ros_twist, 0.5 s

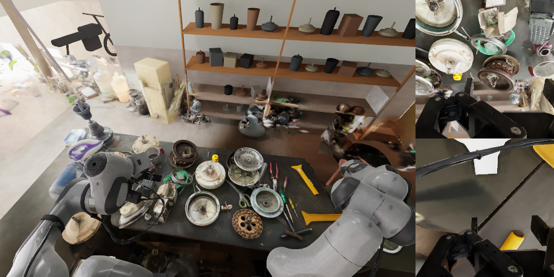R 475 -764 73, 17 14 -97, -60 80 1, 71. L 373 267 395, 48 -15 -86, 29 96 0, 88. Camera -101 -4 1111, 71 2 -71, 3 -100 0

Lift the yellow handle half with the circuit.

right_twist: {linear: {x: 0.088, y: 0.095, z: -0.002}, angular: {x: -0.09, y: 0.16, z: -0.32}}
right_gripper: {position: 0.065}
left_twist: {linear: {x: 0.042, y: -0.138, z: 0.005}, angular: {x: -0.02, y: -0.05, z: -0.41}}
left_gripper: {position: 0.087}
